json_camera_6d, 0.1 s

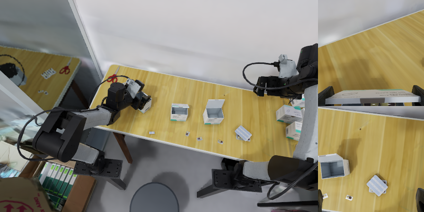R 413 -58 685, 0 5 100, 100 9 0, 98. L -81 -65 899, 60 -38 71, 74 59 -31, 79. Camera 862, 2 -51 -86
{"right": {"position": [0.413, -0.058, 0.685], "rotation": [0.091, -0.995, 0.049, 0.996, 0.091, 0.000], "gripper": 0.098}, "left": {"position": [-0.081, -0.065, 0.899], "rotation": [0.301, -0.713, -0.634, 0.744, 0.591, -0.312], "gripper": 0.079}}

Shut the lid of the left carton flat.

{"right": {"position": [0.413, -0.058, 0.685], "rotation": [0.090, -0.995, 0.049, 0.996, 0.091, 0.000], "gripper": 0.098}, "left": {"position": [-0.084, -0.062, 0.898], "rotation": [0.266, -0.699, -0.664, 0.744, 0.587, -0.320], "gripper": 0.073}}
